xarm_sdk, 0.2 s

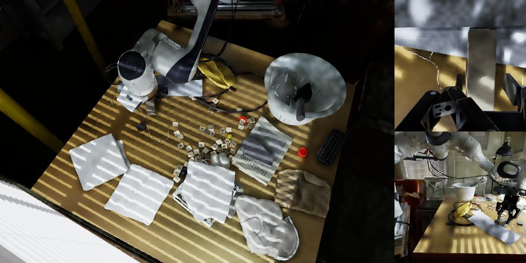R 597 -335 35, -35 -4 -94, -12 99 0, 56. Camera 1143 -170 834, -45 1 -89, 1 100 0
arm.set_servo_cartesian([597.3, -335.0, 34.6, 179.8, -20.7, -173.3])
arm.set_gripper_position(539)

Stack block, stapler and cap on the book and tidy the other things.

arm.set_servo_cartesian([597.1, -335.2, 35.5, 179.8, -21.1, -173.5])
arm.set_gripper_position(544)
